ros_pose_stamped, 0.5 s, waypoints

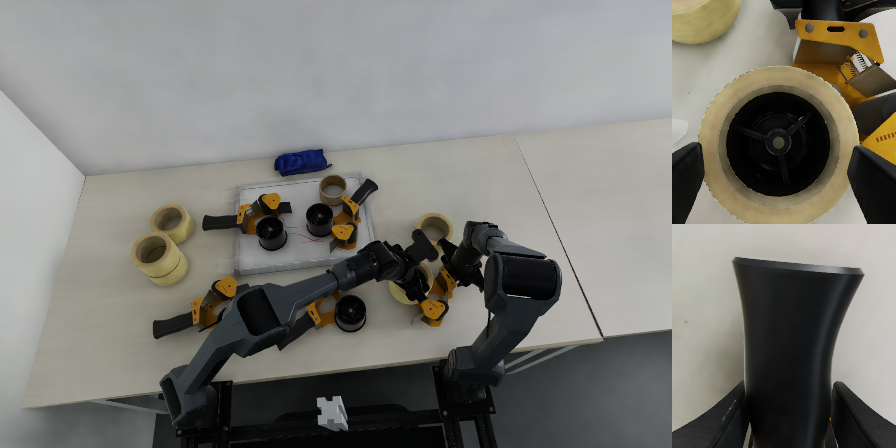R 254 -355 31, -2 1 -100, -88 -48 1, 46. L 233 -218 114, 19 -40 -90, -91 -41 -1, 82. Camera -114 -22 1001, 50 -3 -87, -9 -100 -2
right_pose: {position: {x: 0.2540, y: -0.3550, z: 0.0312}, orientation: {x: 0.860, y: -0.511, z: -0.010, w: 0.000}}
right_gripper: {position: 0.0457}
left_pose: {position: {x: 0.2333, y: -0.2183, z: 0.1135}, orientation: {x: 0.817, y: -0.530, z: 0.194, w: 0.121}}
left_gripper: {position: 0.0818}

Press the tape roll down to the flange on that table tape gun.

right_pose: {position: {x: 0.2539, y: -0.3549, z: 0.0311}, orientation: {x: 0.859, y: -0.511, z: -0.010, w: 0.000}}
right_gripper: {position: 0.0000}
left_pose: {position: {x: 0.2316, y: -0.2181, z: 0.0873}, orientation: {x: 0.817, y: -0.529, z: 0.194, w: 0.122}}
left_gripper: {position: 0.0827}
